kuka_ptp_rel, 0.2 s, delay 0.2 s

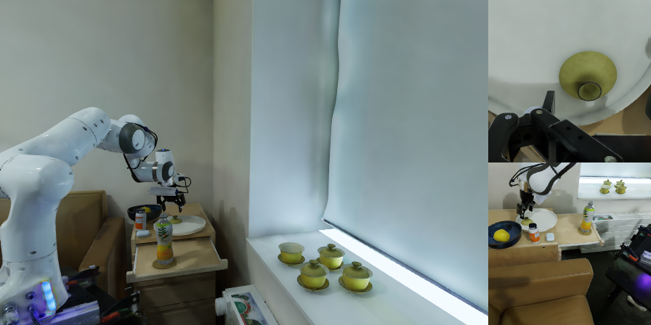R joints 20 59 10 -71 -13 144 5, 716 377 108, 21 12 -97, -45 89 2, 85. Camera -204 -847 558, 77 62 -13, 62 -78 -1

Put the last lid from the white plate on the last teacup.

PTP_REL {A1 0.13, A2 0.27, A3 -0.09, A4 0.35, A5 -0.24, A6 -0.07, A7 0.36}
GRIP(84.5)
